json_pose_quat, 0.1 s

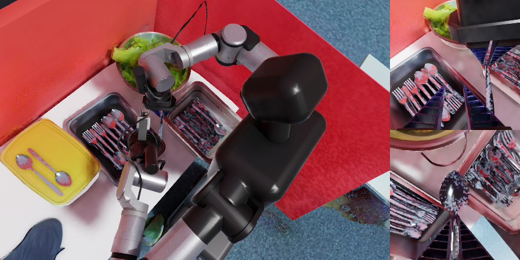R 332 14 178, -14 -11 -98, -79 -58 18, 13. L 342 116 205, 53 -60 -60, -75 -66 -1, 33. Camera 117 422 1176, 7 -41 -91, -75 -62 22
{"right": {"position": [0.332, 0.014, 0.178], "rotation": [0.079, 0.888, -0.450, -0.039], "gripper": 0.013}, "left": {"position": [0.342, 0.116, 0.205], "rotation": [0.181, 0.815, -0.369, 0.409], "gripper": 0.033}}

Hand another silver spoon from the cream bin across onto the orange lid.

{"right": {"position": [0.341, 0.027, 0.181], "rotation": [0.078, 0.874, -0.478, -0.042], "gripper": 0.000}, "left": {"position": [0.311, 0.080, 0.195], "rotation": [0.210, 0.789, -0.422, 0.393], "gripper": 0.034}}
